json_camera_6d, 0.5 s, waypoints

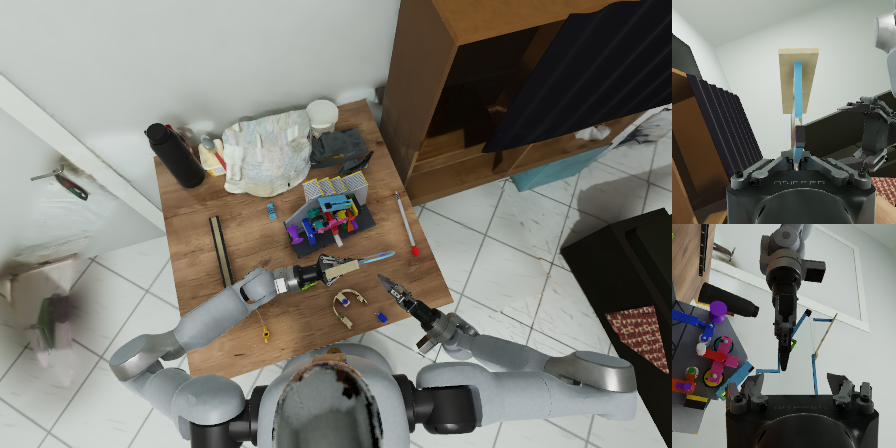R 126 156 1032, -78 -63 -8, 1 11 -99, 75. L 71 104 1040, 97 -25 -2, 25 97 2, 5. Camera 1264, -1 -36 -93
{"right": {"position": [0.126, 0.156, 1.032], "rotation": [-0.631, 0.772, 0.079, 0.011, 0.111, -0.994], "gripper": 0.075}, "left": {"position": [0.071, 0.104, 1.040], "rotation": [-0.017, 0.023, -1.000, 0.251, 0.968, 0.018], "gripper": 0.005}}

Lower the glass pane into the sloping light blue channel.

{"right": {"position": [0.117, 0.152, 1.032], "rotation": [-0.676, 0.736, 0.040, -0.004, 0.052, -0.999], "gripper": 0.076}, "left": {"position": [0.075, 0.106, 1.048], "rotation": [-0.015, 0.024, -1.000, 0.252, 0.968, 0.019], "gripper": 0.000}}
